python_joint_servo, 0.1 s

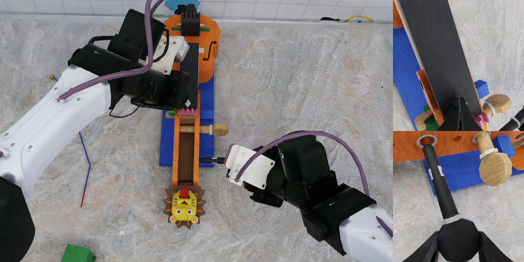R joints 29 80 40 -2 -7 -46, 324 -105 101, 59 45 -67, 80 -34 49, 35. L joints -28 118 104 -45 20 -17, 434 21 153, 29 -52 -80, -33 -84 43, 0. Camera 1 8 841, 47 -2 -88, 1 -100 2
right.servo_j([0.511, 1.402, 0.699, -0.031, -0.120, -0.805])
right.gripper.move(0.035)
left.servo_j([-0.481, 2.051, 1.816, -0.786, 0.348, -0.295])
left.gripper.move(0.000)

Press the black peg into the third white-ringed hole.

right.servo_j([0.519, 1.403, 0.705, -0.031, -0.117, -0.801])
right.gripper.move(0.000)
left.servo_j([-0.481, 2.075, 1.790, -0.839, 0.326, -0.293])
